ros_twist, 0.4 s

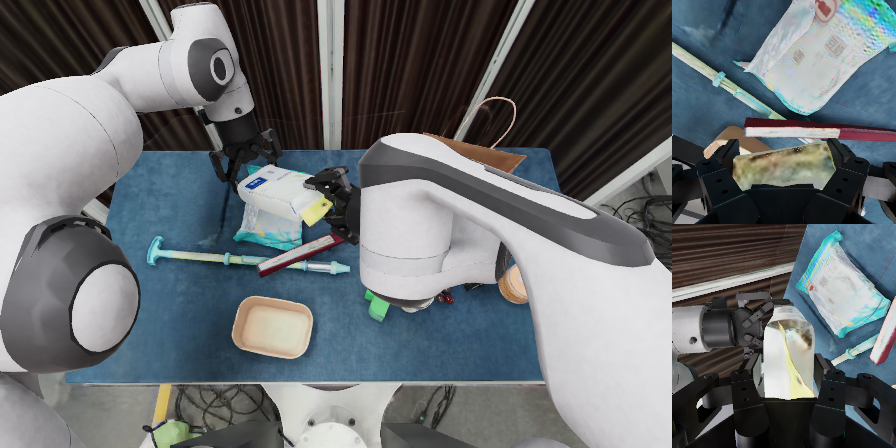R 480 21 300, 49 69 -54, -54 -25 -81, 47. L 577 158 187, -45 -18 -88, 57 -81 -13, 75. Camera 175 -19 872, 41 1 -91, 2 -100 -1

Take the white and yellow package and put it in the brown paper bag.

right_twist: {linear: {x: -0.001, y: -0.001, z: 0.000}, angular: {x: -0.01, y: 0.00, z: 0.00}}
right_gripper: {position: 0.025}
left_twist: {linear: {x: 0.001, y: -0.001, z: 0.000}, angular: {x: 0.00, y: 0.00, z: 0.00}}
left_gripper: {position: 0.055}
